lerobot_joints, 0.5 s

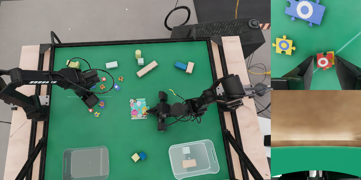R joints 11 116 21 68 15 8, -25 -73 10, 10 90 -43, -99 12 0, 0. L joints 20 91 44 -43 0 -23, 76 239 14, 0 0 -100, -74 -67 0, 27. Camera -204 -12 971, 29 0 -96, -5 -100 -1
{"right_j1.pos": 11.2, "right_j2.pos": 116.2, "right_j3.pos": 21.2, "right_j4.pos": 68.2, "right_j5.pos": 15.2, "right_j6.pos": 8.0, "right_grip.pos": 0, "left_j1.pos": 19.5, "left_j2.pos": 90.7, "left_j3.pos": 44.0, "left_j4.pos": -43.4, "left_j5.pos": -0.4, "left_j6.pos": -23.0, "left_grip.pos": 34}

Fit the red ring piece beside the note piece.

{"right_j1.pos": 11.2, "right_j2.pos": 116.3, "right_j3.pos": 21.0, "right_j4.pos": 67.2, "right_j5.pos": 15.2, "right_j6.pos": 7.9, "right_grip.pos": 0, "left_j1.pos": 19.5, "left_j2.pos": 90.6, "left_j3.pos": 43.9, "left_j4.pos": -43.3, "left_j5.pos": -0.4, "left_j6.pos": -23.5, "left_grip.pos": 16}
